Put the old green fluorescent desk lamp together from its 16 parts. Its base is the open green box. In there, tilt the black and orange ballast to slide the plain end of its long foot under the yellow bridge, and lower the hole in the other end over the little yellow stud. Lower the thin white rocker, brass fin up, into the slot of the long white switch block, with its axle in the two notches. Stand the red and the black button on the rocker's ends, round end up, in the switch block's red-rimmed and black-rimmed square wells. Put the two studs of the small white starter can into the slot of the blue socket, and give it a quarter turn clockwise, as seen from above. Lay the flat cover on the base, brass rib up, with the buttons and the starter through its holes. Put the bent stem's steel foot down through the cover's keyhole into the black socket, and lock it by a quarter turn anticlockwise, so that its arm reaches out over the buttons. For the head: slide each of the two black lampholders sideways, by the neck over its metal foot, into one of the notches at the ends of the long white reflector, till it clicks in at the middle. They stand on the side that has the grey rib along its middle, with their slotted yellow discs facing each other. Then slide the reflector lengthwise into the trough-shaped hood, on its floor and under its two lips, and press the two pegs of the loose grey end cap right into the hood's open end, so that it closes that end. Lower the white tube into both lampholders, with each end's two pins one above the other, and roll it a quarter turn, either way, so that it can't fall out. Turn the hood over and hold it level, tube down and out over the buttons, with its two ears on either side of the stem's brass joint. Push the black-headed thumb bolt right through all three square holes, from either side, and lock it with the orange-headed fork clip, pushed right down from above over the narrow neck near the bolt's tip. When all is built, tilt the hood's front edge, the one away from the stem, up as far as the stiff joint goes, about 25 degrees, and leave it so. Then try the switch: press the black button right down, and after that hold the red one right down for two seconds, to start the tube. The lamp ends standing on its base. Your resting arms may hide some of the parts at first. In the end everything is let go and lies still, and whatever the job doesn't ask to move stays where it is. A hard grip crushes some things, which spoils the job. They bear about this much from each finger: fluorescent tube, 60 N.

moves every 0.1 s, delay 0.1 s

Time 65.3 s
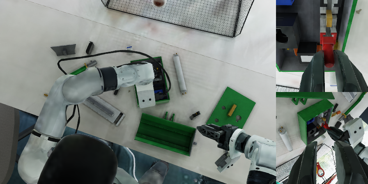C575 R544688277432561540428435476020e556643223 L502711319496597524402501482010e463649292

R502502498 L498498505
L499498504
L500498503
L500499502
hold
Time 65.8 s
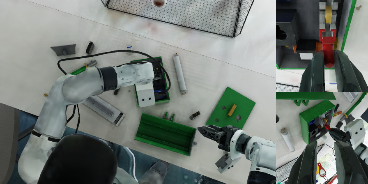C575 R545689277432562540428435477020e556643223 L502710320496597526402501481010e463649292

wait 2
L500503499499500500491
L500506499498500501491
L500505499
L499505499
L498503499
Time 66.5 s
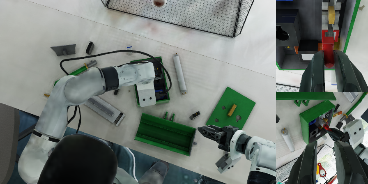C575 R545689276432562540428435477020e556643223 L503711321496597526402501482010e464650292

L498503498
L498503498
L498503498
L498504498
L498503499
L499503499
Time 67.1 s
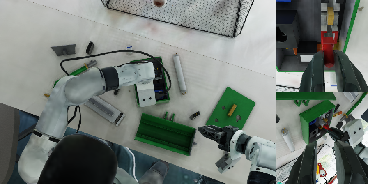C575 R545689276432562540428435477020e556643223 L502712320495597525402500482010e464650292

L500503499
L499503499
L499504498
L499503497
L499502497
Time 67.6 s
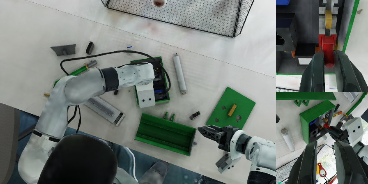C575 R545689276432562540428435477020e556643223 L502713320495597525402500481010e463650292

L498502498
L498502499
L498502500
L499502501
hold
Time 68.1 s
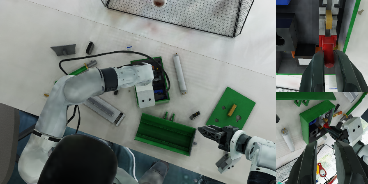C575 R545689276432562540428435477020e556643223 L502713320496597525402501481010e463650292

L501502501
L501501499
L502501498
L501501497
L500501496
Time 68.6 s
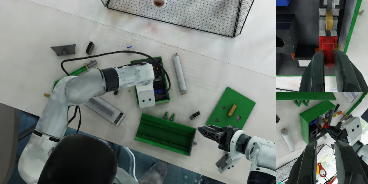C575 R545689276432562540428435477020e556643223 L502714320495597525402500481010e463651292

L499501496
L498500496
L499502498
L499503500
L500504501
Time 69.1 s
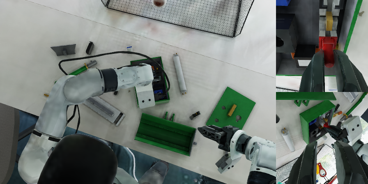C575 R545689276432562540428435477020e556643223 L502714320496597525402501481010e463651292

L501505502
L501504502
L500501501
hold
hold
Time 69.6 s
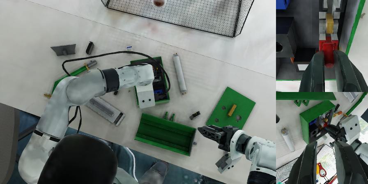C575 R545689276432562540428435477020e556643223 L502715320495597524402500481010e464652292

L501500500500501500514
L501500500500501500506
hold
hold
hold
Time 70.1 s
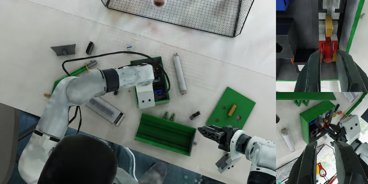C575 R545689276432562540428435477020e556643223 L502715320495597524402499482016e464652292

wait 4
L500496500
L500493499
L501483497
L501475495
L487470486492511499500
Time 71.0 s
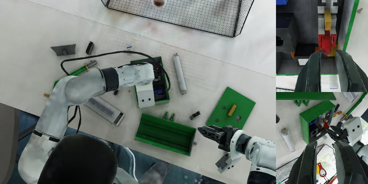C575 R545689276432562540428435477020e556643223 L502710320495597525402499482016e460649292

L472470477485522500500
L460486470490534499500
L459502465498541496500
L462522472508535496500
L470534477514527498500
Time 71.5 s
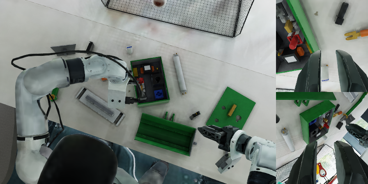C575 R545689276432562540428435477020e556643223 L482707311507598521403502525016e442642294

L484532485512516498500
L492525492508509498500e489517503
L499514497503504499500e495513503
L502505498
L504498499
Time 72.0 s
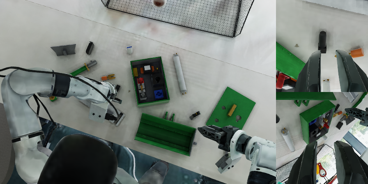C575 R545689276432562540428435477020e556643223 L478716309510595529406500535016e434645294

L503499497
L503500496
L502500496
L502500497
L501500498
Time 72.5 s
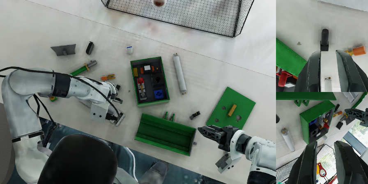C575 R545689276432562540428435477020e556643223 L479715309511595529406500535016e434646294

hold
hold
hold
L501508502500500500514
L502515504500501500514
L502517507501501500507
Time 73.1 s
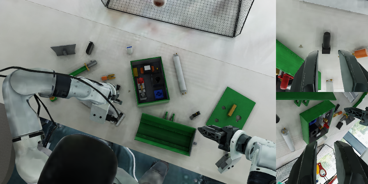C575 R545689276432562540428435477020e556643223 L480719308511595528407501537029e435647294

L500513508
L499511507
L499509506
L500508505
L500508505
